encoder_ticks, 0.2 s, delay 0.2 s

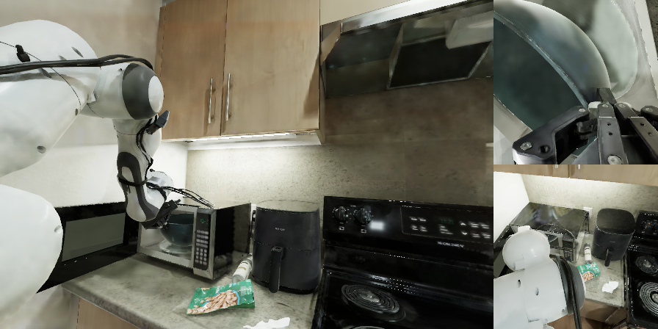R joints 24 31 3 -101 -79 167 35, 687 373 170, 70 13 -70, -67 47 -58, 1. Camera -25 -306 391, 92 38 8, 37 -93 4
2317,2399,2083,894,1153,3951,2447,1

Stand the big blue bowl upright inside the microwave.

2284,2316,2131,793,1257,3947,2364,0
